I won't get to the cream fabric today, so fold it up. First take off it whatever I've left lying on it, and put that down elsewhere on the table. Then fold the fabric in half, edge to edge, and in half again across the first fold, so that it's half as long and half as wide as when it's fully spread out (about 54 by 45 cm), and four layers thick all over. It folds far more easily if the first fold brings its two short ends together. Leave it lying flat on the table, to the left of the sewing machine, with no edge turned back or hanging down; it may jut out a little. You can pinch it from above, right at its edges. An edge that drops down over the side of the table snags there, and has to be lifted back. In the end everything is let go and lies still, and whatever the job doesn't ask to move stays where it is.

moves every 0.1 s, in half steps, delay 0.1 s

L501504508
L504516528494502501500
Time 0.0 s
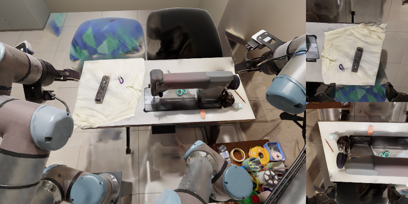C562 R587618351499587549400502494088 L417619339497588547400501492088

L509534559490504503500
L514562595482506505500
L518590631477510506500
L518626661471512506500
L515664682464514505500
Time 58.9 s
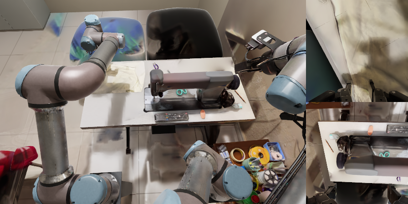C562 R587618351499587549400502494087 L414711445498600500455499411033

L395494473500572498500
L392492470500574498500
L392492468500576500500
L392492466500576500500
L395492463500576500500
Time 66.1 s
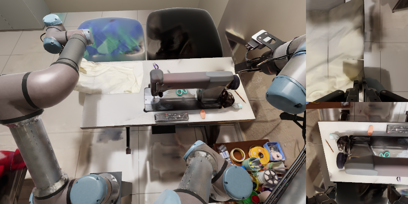C562 R587618351499587549400502494087 L374699430500600499400500495009

L590352507
L578382505
L596384506
L610386506
L602406505
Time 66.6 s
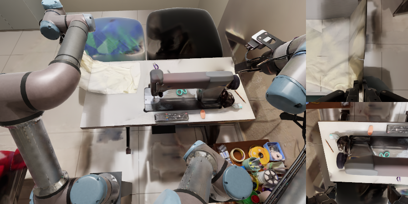C562 R587618351499587549400502494087 L385680431500600498400500495009

L590426505
L573446503
L561460503
L553466504500498500492
L551470502
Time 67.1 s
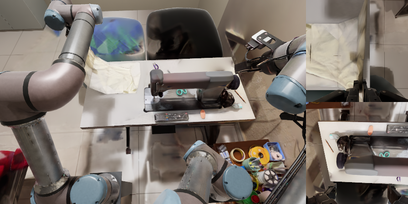C562 R587618351499587549400502494087 L397670432500600498400500495009

L549472503
L549472503
L539478502
L539480502
L541484502
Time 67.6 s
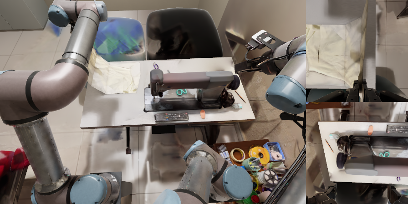C562 R587618351499587549400502494087 L404667432500600498400499494009

L545484503
L547486503
L549486503
L551486502
L551486502
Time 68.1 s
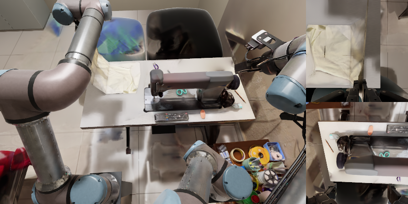C562 R587618351499587549400502494087 L410665432500600498400499494009

L551486504
L541488502
L543490504
L543492502
L547494503
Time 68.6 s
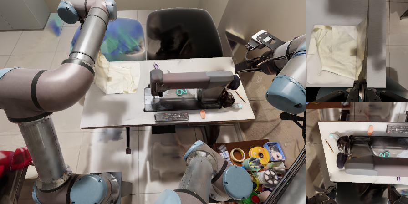C562 R587618351499587549400502494087 L417664433500600498400499494009

L549496503
L551498502500498498492
L551500502
L553500502
L553502502
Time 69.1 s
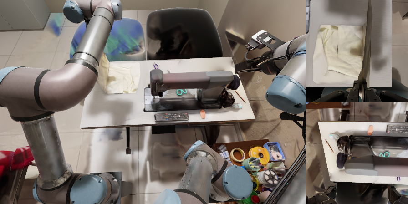C562 R587618351499587549400502494087 L424664434500600498400500493009

L543502502
L541504502
L541508502
L545510501
L547514503
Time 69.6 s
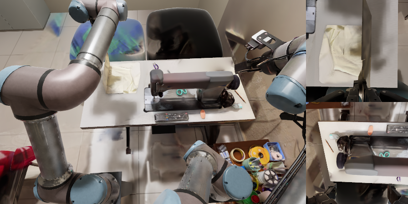C562 R587618351499587549400502494087 L430664434500600498400500493009

L549516503
L551516502
L551518502
L551518502
L541514502
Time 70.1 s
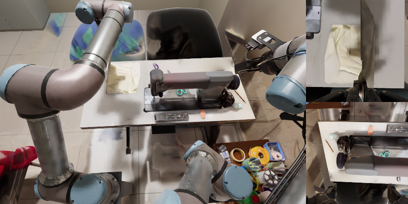C562 R587618351499587549400502494087 L436665434500600498400500493009

L538518500500498500492
L538522500
L541526502
L543528502
L543530502
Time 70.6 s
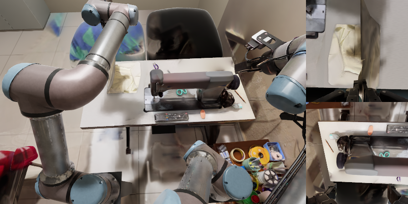C562 R587618351499587549400502494087 L443668435500600498400500492009

L545530501
L545530501
L545530501
L536524501
L535526501
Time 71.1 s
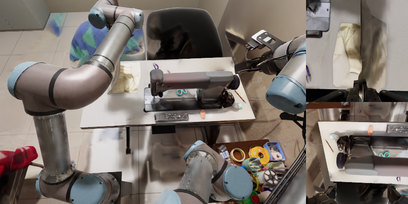C562 R587618351499587549400502494087 L449672435500600498400500492009

L533530501
L535534501
L536536501
L536538501502500500492
L538538500
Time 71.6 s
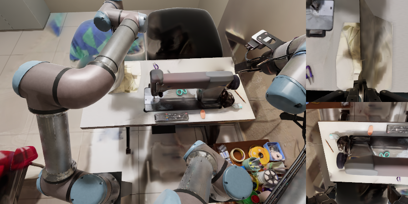C562 R587618351499587549400502494087 L453675435500600498400500492009

L538538500
L538538500
L531532501
L528534500
L526536500
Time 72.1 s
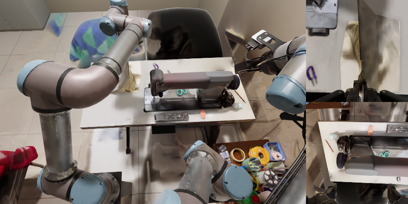C562 R587618351499587549400502494087 L459680436500600499400500492009

L526540500
L526542500
L528544500
L528544500
L529546502
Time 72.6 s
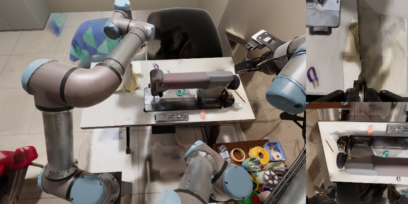C562 R587618351499587549400502494087 L463686436500600499400500492009

L529546502
L524536500
L522538499
L520540499
L520544499
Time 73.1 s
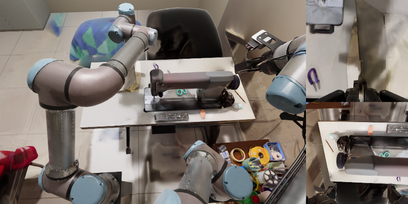C562 R587618351499587549400502494087 L467691436500600499400500492009

L520546499
L520548499500498502492
L520550499
L520550499
L518550499
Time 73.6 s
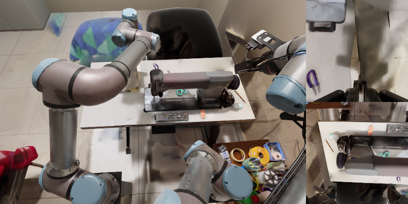C562 R587618351499587549400502494087 L469697437500600499400500492009

L516540500
L512538498
L510536499
L508536499
L508536499
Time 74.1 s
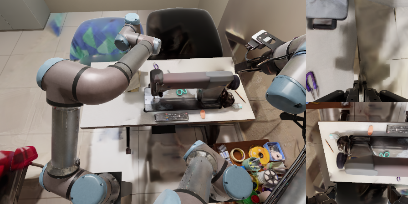C562 R587618351499587549400502494087 L471704437500600500400500492009

L508534499
L508532499
L506530497
L506526497
L504524497
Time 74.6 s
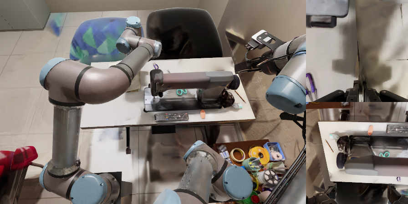C562 R587618351499587549400502494087 L472708437500600500400500492009

L504522497
L504520497
L504518497
L504518497
L504516497
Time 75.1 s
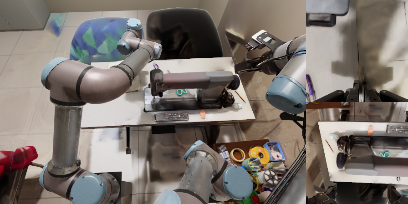C562 R587618351499587549400502494087 L473711437500600500400500492009

L504516497
L504514497
L504514499
L504512499
L504512499
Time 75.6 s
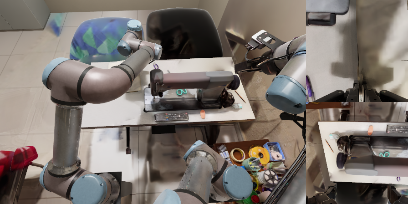C562 R587618351499587549400502494087 L473712437500600500400500492009

L504512497
L502512498
L502512498
L502512498
L502512498
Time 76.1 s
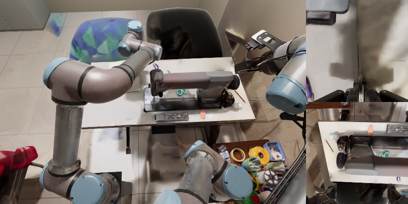C562 R587618351499587549400502494087 L473714437500600500400500492009

L504510497
L504508497
L502508498
L502506498
L502506498
L502504498
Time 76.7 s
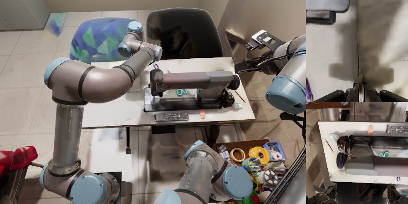C562 R587618351499587549400502494087 L473715437500600500400500492009

hold
hold
hold
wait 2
L500500500500500500527
L500500500500500500527
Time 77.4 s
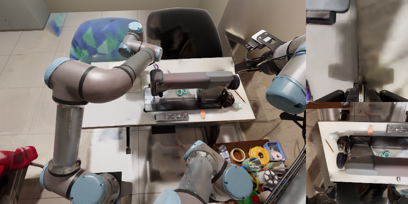C562 R587618351499587549400502494087 L474715436500600499400500491009

L498466498500500500535
L495432495500500500535
L479392479500500500540
L462358465502500500525
L443346446502500500525
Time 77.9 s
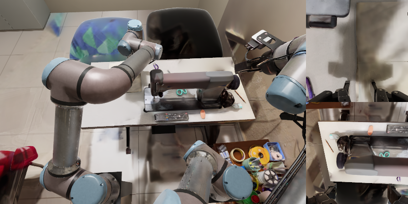C562 R587618351499587549400502494087 L473710435499600499400499491041

L448378451502500500521
L439378442502500500516
L434376435502500500520
L424364426502500500515
L424368426502500498516
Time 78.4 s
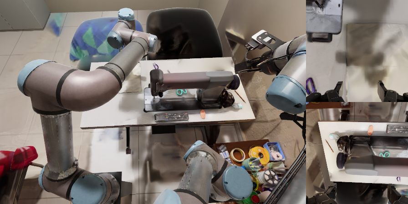C562 R587618351499587549400502494087 L465690427499600500400499491064

L429376430500500498516
L448408449500500498512
L467438467500500500506
L481464481
L490480489
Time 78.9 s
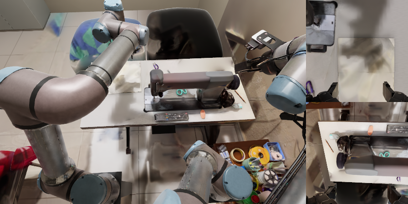C562 R587618351499587549400502494087 L456675419500600500400500491080

L493488495
L495492497
L498494498
hold
hold
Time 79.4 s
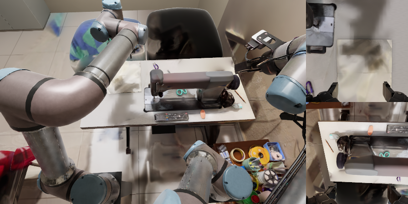C562 R587618351499587549400502494087 L455673418500600500400500491080

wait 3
L494546511
L474644528
L453740537
L456722531
L455714521
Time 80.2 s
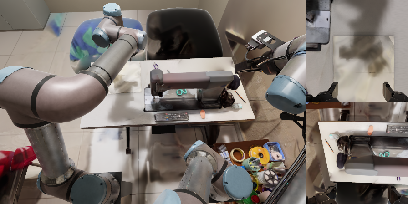C562 R587618351499587549400502494087 L452685420500600500400500491080

L469646509
L480596503
L488554502
L494530501
L498516500
